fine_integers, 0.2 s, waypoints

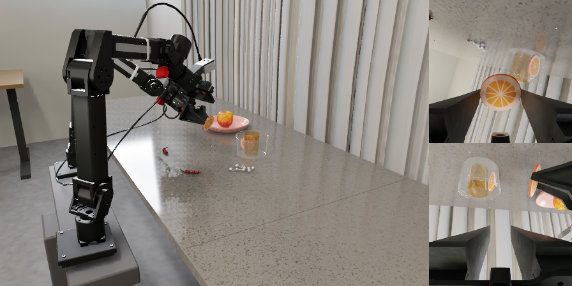R 396 0 198, 74 20 -65, -26 97 0, 25. L 418 77 103, 47 -79 -39, 76 59 -27, 54. Camera -31 -1004 457, 38 86 -34, 91 -41 0
39622,-24,19848,-2948,22596,1363,2488,41777,7745,10254,7412,19406,-8512,5433

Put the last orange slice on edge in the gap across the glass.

39626,-12,19890,-2945,22575,1365,2564,42016,5544,12596,8619,16981,-9230,1360
